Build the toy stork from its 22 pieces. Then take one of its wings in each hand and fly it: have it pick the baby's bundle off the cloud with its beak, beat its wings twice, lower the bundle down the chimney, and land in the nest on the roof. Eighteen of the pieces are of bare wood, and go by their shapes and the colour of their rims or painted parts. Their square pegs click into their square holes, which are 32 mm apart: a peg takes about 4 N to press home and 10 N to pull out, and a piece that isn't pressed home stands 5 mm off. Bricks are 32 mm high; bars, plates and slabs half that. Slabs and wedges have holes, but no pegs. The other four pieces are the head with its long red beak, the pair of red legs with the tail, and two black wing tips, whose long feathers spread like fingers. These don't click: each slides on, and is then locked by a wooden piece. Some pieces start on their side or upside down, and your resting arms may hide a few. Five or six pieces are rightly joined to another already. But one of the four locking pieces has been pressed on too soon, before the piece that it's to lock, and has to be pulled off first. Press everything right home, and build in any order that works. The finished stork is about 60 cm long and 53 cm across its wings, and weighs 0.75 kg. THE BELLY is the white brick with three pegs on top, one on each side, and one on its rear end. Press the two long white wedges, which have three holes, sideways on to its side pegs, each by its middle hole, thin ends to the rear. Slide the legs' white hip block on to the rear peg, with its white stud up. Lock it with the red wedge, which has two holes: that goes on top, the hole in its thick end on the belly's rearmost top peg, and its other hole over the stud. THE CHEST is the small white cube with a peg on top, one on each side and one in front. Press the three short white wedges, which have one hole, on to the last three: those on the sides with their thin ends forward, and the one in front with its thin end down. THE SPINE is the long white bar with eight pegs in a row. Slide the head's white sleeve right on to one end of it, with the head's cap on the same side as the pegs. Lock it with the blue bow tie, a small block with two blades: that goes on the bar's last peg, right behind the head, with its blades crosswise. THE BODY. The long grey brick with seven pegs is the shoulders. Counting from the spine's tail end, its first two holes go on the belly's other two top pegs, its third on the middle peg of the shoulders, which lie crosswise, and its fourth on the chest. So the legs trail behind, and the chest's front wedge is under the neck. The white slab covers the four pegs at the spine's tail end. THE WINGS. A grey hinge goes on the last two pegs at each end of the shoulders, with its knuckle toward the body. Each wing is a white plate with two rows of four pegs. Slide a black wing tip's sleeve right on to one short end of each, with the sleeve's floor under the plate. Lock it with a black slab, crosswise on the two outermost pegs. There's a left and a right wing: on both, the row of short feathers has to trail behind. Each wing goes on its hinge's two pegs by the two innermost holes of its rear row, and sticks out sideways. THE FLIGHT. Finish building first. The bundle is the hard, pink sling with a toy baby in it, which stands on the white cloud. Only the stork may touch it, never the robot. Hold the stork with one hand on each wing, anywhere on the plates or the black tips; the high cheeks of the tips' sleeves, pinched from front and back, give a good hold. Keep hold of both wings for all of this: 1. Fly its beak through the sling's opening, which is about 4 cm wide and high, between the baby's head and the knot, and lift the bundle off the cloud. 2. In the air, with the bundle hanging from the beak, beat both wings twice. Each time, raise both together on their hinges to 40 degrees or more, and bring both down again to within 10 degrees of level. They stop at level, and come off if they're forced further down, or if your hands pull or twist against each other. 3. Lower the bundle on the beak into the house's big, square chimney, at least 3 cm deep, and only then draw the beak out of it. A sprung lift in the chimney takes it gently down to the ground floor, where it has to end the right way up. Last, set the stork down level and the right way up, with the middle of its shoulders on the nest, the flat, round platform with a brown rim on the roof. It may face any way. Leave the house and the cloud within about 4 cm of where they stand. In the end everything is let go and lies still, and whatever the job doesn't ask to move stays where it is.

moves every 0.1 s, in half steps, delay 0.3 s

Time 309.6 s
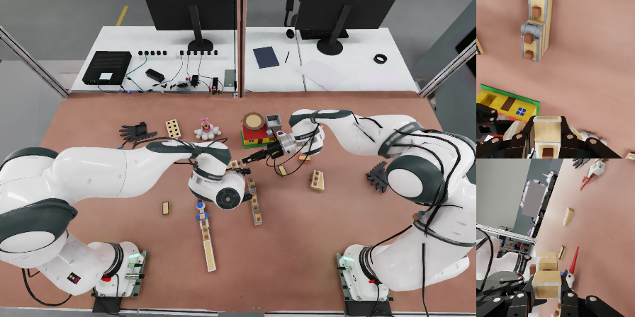C564 R504713354407525473515593535032e612609304 L496717345505582557407525473031e397598282

R494500508
R494500508
R496500508
R496500508
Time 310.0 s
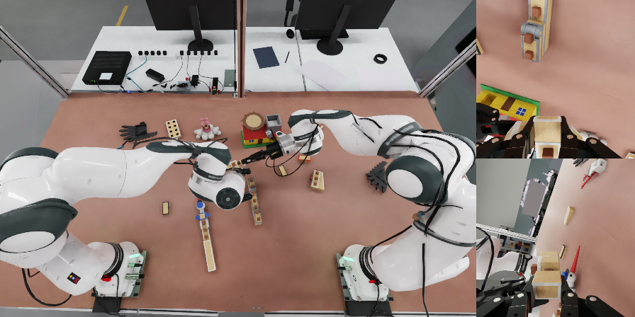C564 R503713354407525472515593534032e612609304 L496717345505582557407525473031e397598282

R496500506
R498502504
R498502502
hold
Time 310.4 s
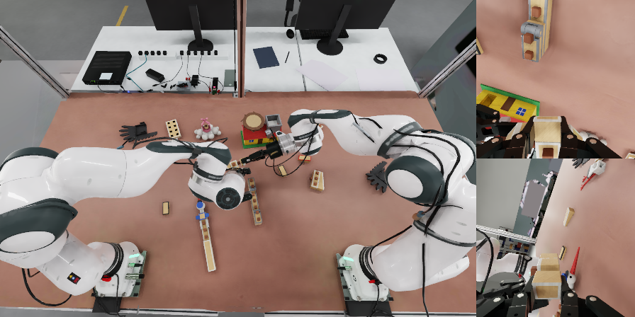C564 R503713354407525473515593534032e612609304 L496717345505582557407525473031e397598282

R498502500
R498504498
R498504498
R496504498
R496504498
R496504500
R496504500
R496504500
R492506498
R488508498
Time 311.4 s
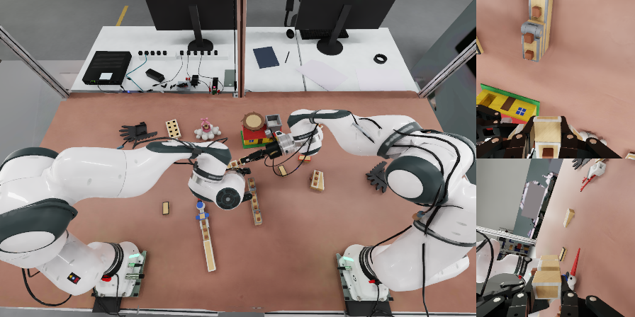C564 R502712354407525474515593534032e612609304 L496717345505582557407525473031e397598282

R484508496
R482508496
R486506496
R490504498
R494502498
R496502498 L504496500
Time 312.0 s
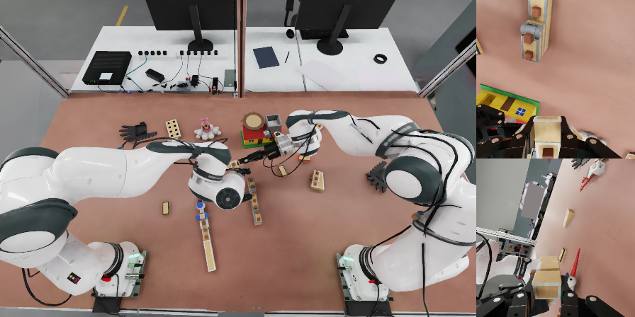C564 R500713354407525474516593534032e611610304 L496717344505582557407525472031e397598282

R496502498 L504496500
R496502498 L504496500
R496502498 L504498500
R496502498 L504498500
R496502498 L504496500
R496502498 L504496500
L504496500
L504496500
L504496500
L504496500
L504498500
L504498500
R492502494 L512492500500502498490
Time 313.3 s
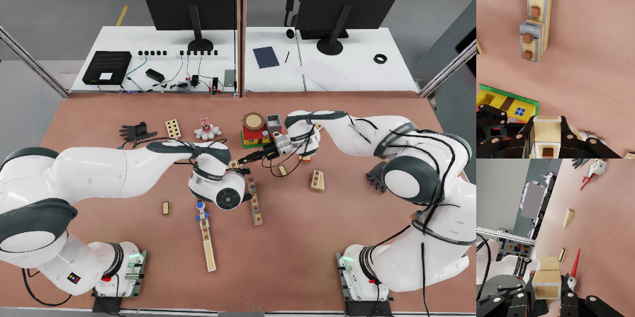C564 R499714354407525474516593534032e611610304 L496717345504582557407524472031e397598282

R482502488498498502490 L520488502500504496490
R476502484 L530482502502506494490
R474504480498496502490 L538478504502508492490
R474504478 L540478504502508492490
R474504478 L540478504502508492490
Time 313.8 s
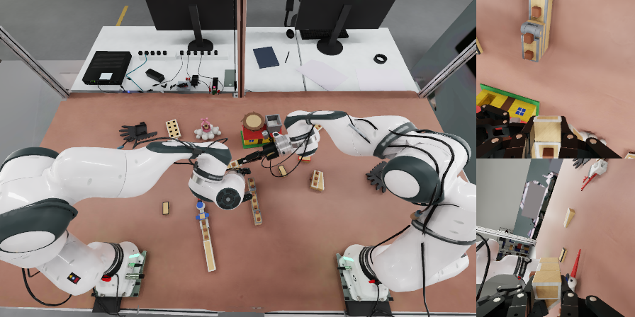C564 R499714354407525474515593534032e611610305 L496717344505582557407525472031e397598282

R474504478 L540478504502508492490
R474504478 L540478504502508492490
R474504478 L540478504502508492490
R478502482 L532482502502506494490
R482502484 L526486502502506496490
R486502488498498500490 L522488502500504496490
R488502490 L516492500
R492502492 L510494500500502498490
R496502494 L506498500
R498502496500500500490 L502500500
R498502496
R498502496
R498502496
R498502496
R498502496
R498502496
R498500496
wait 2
R498498498 L502496500
R498498498 L502496500
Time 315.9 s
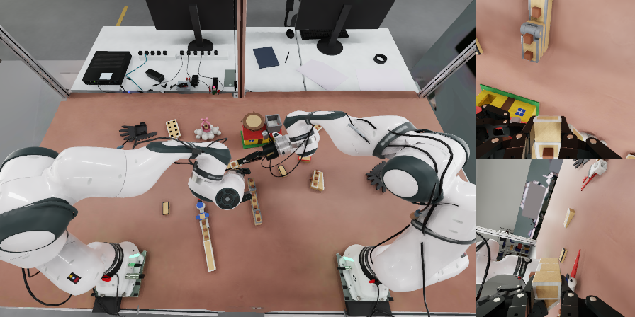C564 R499714354407525473515593534032e610611305 L496718344505582557407525472031e397598282

R498498498 L502496500
R498496498 L502496500
R498496498500500500519 L502496500
R498496498500500500519 L502496500
R498496498500500500519 L502496500
R500496500500500500513 L496498502
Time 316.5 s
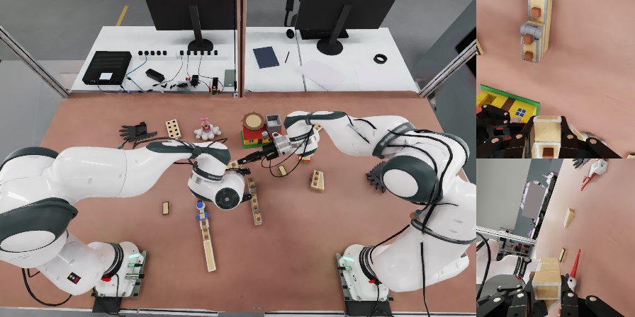C564 R499714354407525473515593534032e610611305 L496718344505582557407525473031e397598282

R506496508 L484504502500494506490
R510496512 L484504502500496506490
R510496512 L484504502500496506490
R510498512 L486504500500496504490
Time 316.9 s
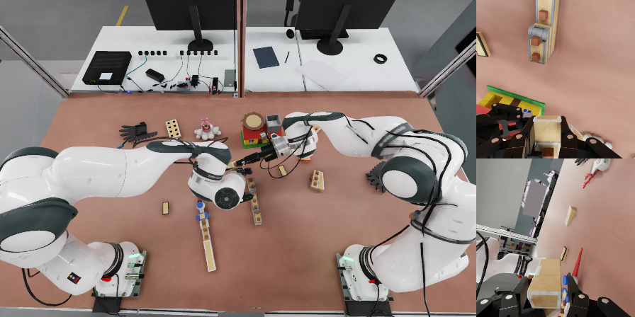C564 R497714352407524472514593534051e610611305 L498717344508582557407527475031e397598282

R510498510 L490504498
R508498506 L492504496
R506498502 L496504494
R516498502 L496504494
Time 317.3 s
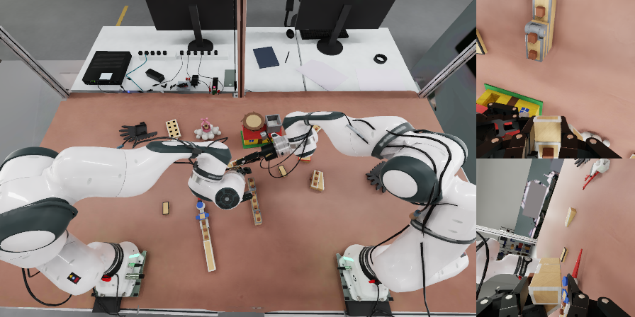C564 R497714353407524473514593534051e610611305 L497717345507581558407526474031e397598282

R528496506 L498502494
R554488512 L498502494
R576480514 L498502496
R580476506
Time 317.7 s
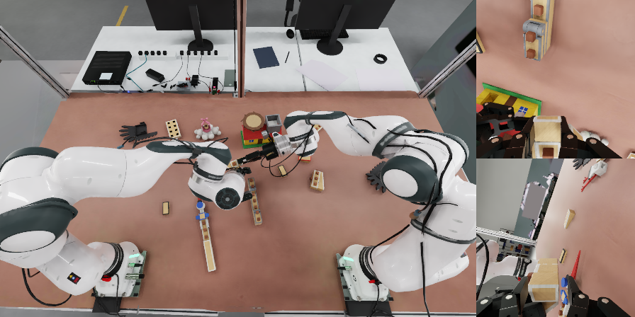C564 R499714354407524474515593534051e611611305 L497717345506581558407526473031e397598282

R576478494500494498500
R552484480500492498500 L508496482492486494490
R530490470500492496500 L518490466486472486490
R516494466500490496500 L548480430474442474490
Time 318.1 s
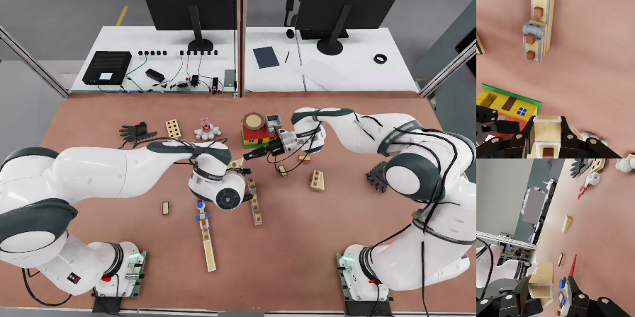C564 R506712360406523477515593534051e613610305 L497717344505582557407525473031e397598282

R512498466500490496500 L576472404466418462490
R512498468500490496500 L598480382462398460490
R510498468500490496500 L612496374460388462490
R510496474498492498500 L616526374458380468490
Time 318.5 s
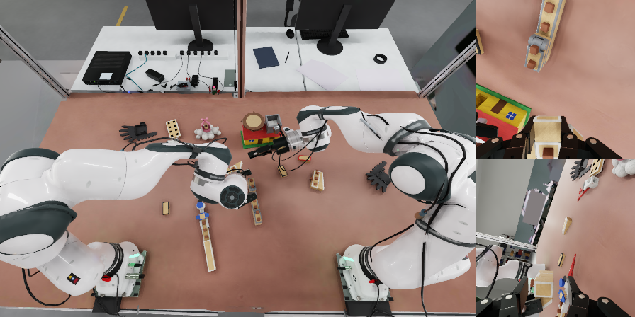C564 R510711361405523477515593534051e615609304 L498717337502587549416528453031e398598281

R508496484 L622548376454376472490
R506496494 L624570378454372480490
R504500500 L626582382456370488490
L624594386458368498490
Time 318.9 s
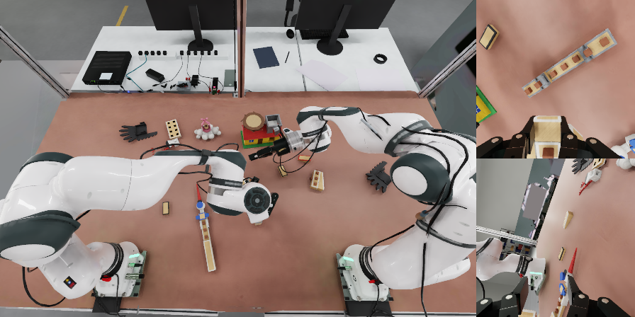C564 R511711358407524474514593535051e615608304 L510713316496595532463528411031e405601280

L624600386462368504490
L620612392466374512490
L616620398468378518490
L598626422474400520490
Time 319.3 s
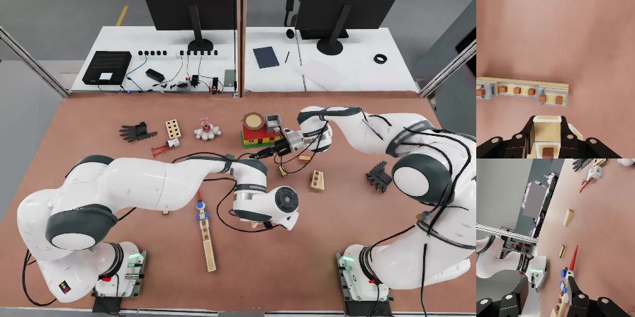C564 R512711357407524473514593534051e616607303 L524723294490599505529508405031e419613284

L582628444478420518490
L558618476486448512490
L540604500492470506490
L526578514496484502490
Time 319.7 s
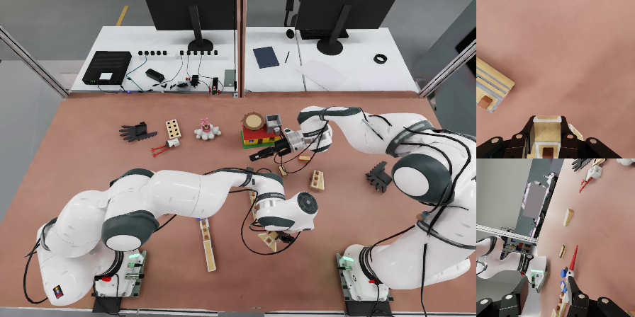C564 R512711357407524473515593534051e616607303 L538738276485598484576501435031e434631284

L520556520498490500490
L518536520500492498490
L518526518500492498490
L518522516502494498490
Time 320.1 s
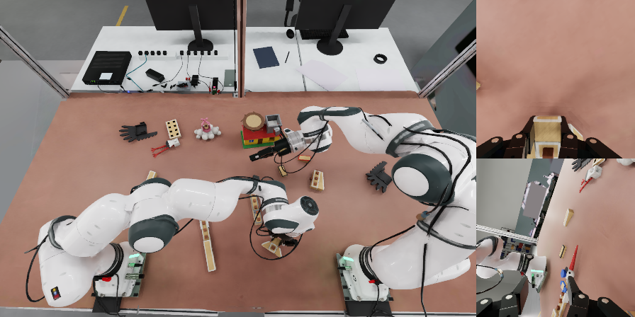C564 R512711357407524473515593534051e616607303 L541752272483596477584502446031e440644283

L516520516502494498490
L516520516500494498490
L514522516500494498490
L512522518500494498490
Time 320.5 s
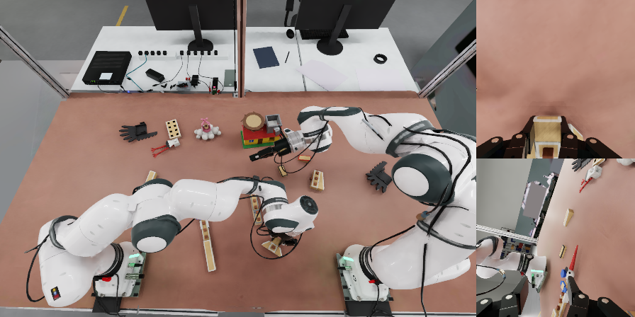C564 R512711357407524473515593534051e616607303 L542754272483596476585502447031e441646283

L512520514
L510516510
L508508504
L504506500
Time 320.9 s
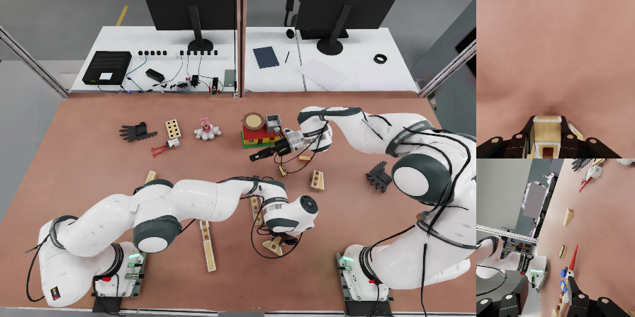C564 R512711357407524473515593533051e616607303 L542755274484596476586502448031e441647283

L502506500
L500506498
L500506498
L500506498
